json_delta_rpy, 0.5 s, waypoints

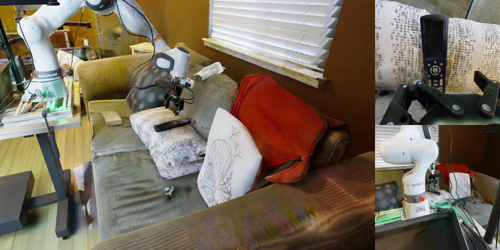R 568 -251 -159, -18 7 -98, -27 96 12, 88. Camera 194 -1394 424, 33 81 -48, 92 -38 0

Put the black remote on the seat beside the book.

{"arm": {"position": {"x": 15.5, "y": -27.5, "z": -12.4}, "rotation": {"roll": -1.5, "pitch": 0.4, "yaw": -0.1}, "grip": 1.00}}
